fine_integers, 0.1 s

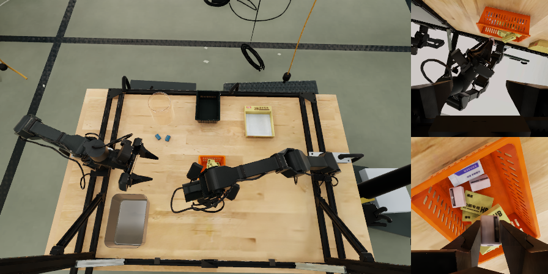R -68 1 94, 34 6 -94, 40 90 20, 16. L -58 211 185, -15 -97 -20, 96 -10 -25, 80. Camera -295 25 1009, 40 0 -92, 2 -100 0
-6776,73,9444,6195,27412,1865,1575,-5759,21088,18459,13482,14969,-13752,7980

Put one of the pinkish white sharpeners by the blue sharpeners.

-6694,24,10268,6252,27424,2091,0,-5684,21072,18872,13509,15080,-13598,7980
